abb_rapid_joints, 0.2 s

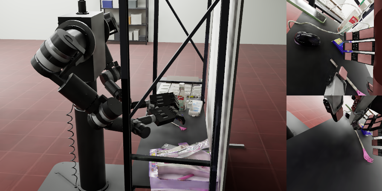R joints 135 -100 -166 -32 49 -23 21, 418 113 58, -21 98 -4, 79 14 -60, 116, tips -36 85 166, 63 208 225, 59 236 200, 59 255 168. L joints 68 94 144 56 95 -60 93, 494 256 41, 66 -43 -61, -62 -77 -13, 37, tips -20 -100 155, -34 -137 154, -37 -155 128, -37 -173 101. Camera 518 -1775 925, -10 93 -34, 99 10 0
T_ROB_R: MoveAbsJ [135.0,-100.3,-165.5,-32.1,49.3,-22.6,21.4], vmax, fine, tool0;
T_ROB_R: g_MoveTo 116.1;
T_ROB_R: Set_thumb [-35.9,85.5,165.7];
T_ROB_R: Set_index [63.5,208.0,225.0];
T_ROB_R: Set_middle [59.2,235.6,200.4];
T_ROB_R: Set_ring [59.2,254.6,168.2];
T_ROB_L: MoveAbsJ [67.7,93.9,144.0,56.1,94.6,-59.7,93.4], vmax, fine, tool0;
T_ROB_L: g_MoveTo 37.0;
T_ROB_L: Set_thumb [-20.3,-99.6,155.5];
T_ROB_L: Set_index [-33.7,-137.1,154.2];
T_ROB_L: Set_middle [-37.2,-155.1,127.7];
T_ROB_L: Set_ring [-36.6,-173.0,100.8];

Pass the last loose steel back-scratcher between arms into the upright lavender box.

T_ROB_R: MoveAbsJ [134.4,-102.1,-165.6,-28.1,45.7,-24.8,24.6], vmax, fine, tool0;
T_ROB_R: g_MoveTo 115.6;
T_ROB_R: Set_thumb [-35.7,85.4,166.0];
T_ROB_R: Set_index [64.3,208.2,225.1];
T_ROB_R: Set_middle [59.1,235.6,200.4];
T_ROB_R: Set_ring [59.8,254.7,168.2];
T_ROB_L: MoveAbsJ [66.7,94.1,146.1,52.4,95.0,-60.4,90.2], vmax, fine, tool0;
T_ROB_L: g_MoveTo 36.3;
T_ROB_L: Set_thumb [-19.8,-99.6,155.7];
T_ROB_L: Set_index [-33.8,-137.3,154.3];
T_ROB_L: Set_middle [-37.3,-154.9,127.6];
T_ROB_L: Set_ring [-36.4,-173.6,101.2];
